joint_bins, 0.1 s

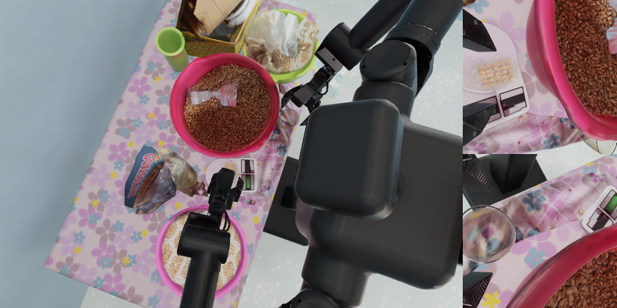R joints 123 -73 -54 -138 -25 15 6, 83 -280 100, 14 39 -91, 88 -47 -7, 99. L joints 116 120 82 -136 47 44 -8, 238 45 141, 1 -54 -84, -100 -6 2, 67. Camera 216 84 1027, 5 -14 -99, -94 -34 0

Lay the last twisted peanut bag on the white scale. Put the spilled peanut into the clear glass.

128 132 131 122 122 129 119 140 125 124 127 126 123 124 120 168
